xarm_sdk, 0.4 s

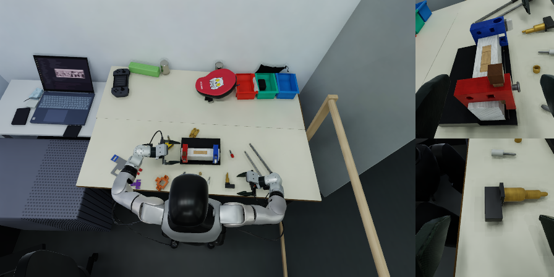R 188 -204 40, -1 87 -50, 100 -3 -6, 81. L 304 91 130, 18 -93 -31, -95 -9 -29, 80. Camera -155 -40 1126, 48 0 -88, 3 -100 2
right.set_servo_cartesian([187.8, -203.6, 40.1, -173.0, -59.9, 82.3])
right.set_gripper_position(843)
left.set_servo_cartesian([303.7, 91.1, 130.2, -136.5, -64.8, -125.5])
left.set_gripper_position(836)

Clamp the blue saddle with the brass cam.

right.set_servo_cartesian([188.2, -188.2, 23.5, -173.6, -59.1, 83.1])
right.set_gripper_position(344)
left.set_servo_cartesian([303.5, 90.8, 130.3, -136.4, -64.8, -125.6])
left.set_gripper_position(850)
